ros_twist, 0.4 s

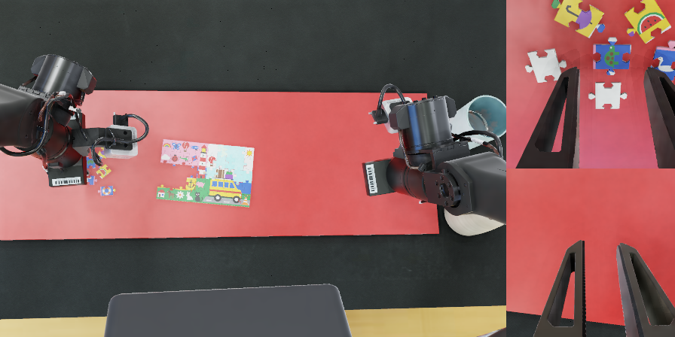R 293 -275 82, 26 3 -97, 15 -99 1, 20. L 332 189 30, 2 -8 -100, -100 -4 -1, 36. Camera 150 -3 852, 19 -9 -98, -4 -100 8

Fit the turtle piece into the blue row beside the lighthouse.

right_twist: {linear: {x: 0.000, y: 0.000, z: 0.000}, angular: {x: 0.00, y: 0.00, z: 0.00}}
right_gripper: {position: 0.020}
left_twist: {linear: {x: -0.008, y: 0.002, z: -0.021}, angular: {x: 0.00, y: 0.00, z: -0.01}}
left_gripper: {position: 0.025}
